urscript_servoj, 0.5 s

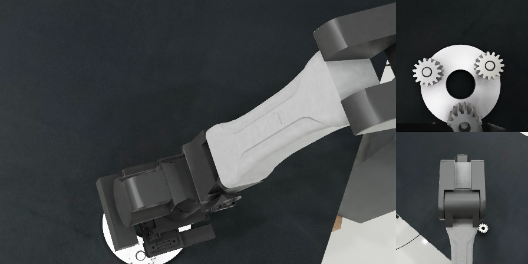R joints 38 126 69 -12 0 0, 318 247 42, 28 21 -94, 61 -79 1, 74. Camera 258 347 916, 9 -24 -97, -94 -34 0
servoj([0.6639, 2.2047, 1.2053, -0.2143, 0.0067, 0.0010])
rq_move(1)

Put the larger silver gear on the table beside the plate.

servoj([0.6570, 2.2354, 1.2143, -0.1928, 0.0099, 0.0031])
rq_move(59)
